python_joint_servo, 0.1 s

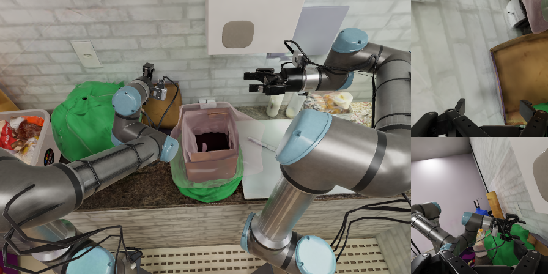R joints 61 -79 86 -7 -29 20, 477 -153 444, 0 100 0, 94 0 -34, 87. L joints 59 -83 121 -183 -67 -93, 654 185 302, 85 -6 -53, -50 25 -83, 88. Camera -91 -1 981, 56 -2 -83, -5 -100 0
right.servo_j([1.066, -1.370, 1.503, -0.131, -0.509, 0.351])
right.gripper.move(0.087)
left.servo_j([1.022, -1.443, 2.107, -3.193, -1.168, -1.625])
left.gripper.move(0.088)

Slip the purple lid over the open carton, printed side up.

left.servo_j([0.994, -1.338, 2.132, -3.384, -1.143, -1.811])
